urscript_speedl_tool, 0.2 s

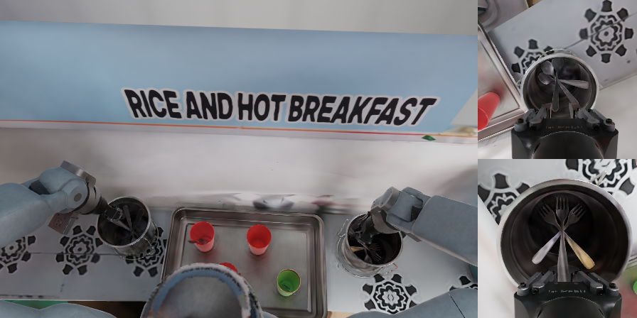R 325 1133 380, -18 98 10, -50 0 -87, 18. L -357 1033 410, 10 98 18, -88 0 48, 30. Camera 1232, -1 87 50, 100 1 0

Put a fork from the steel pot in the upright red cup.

speedl(in_tool([-0.019, -0.004, -0.075, 0.01, -0.01, -0.01]), a=5) # right
rq_move(255) # right
speedl(in_tool([0.000, 0.002, 0.001, 0.00, 0.00, 0.00]), a=5) # left
rq_move(178) # left
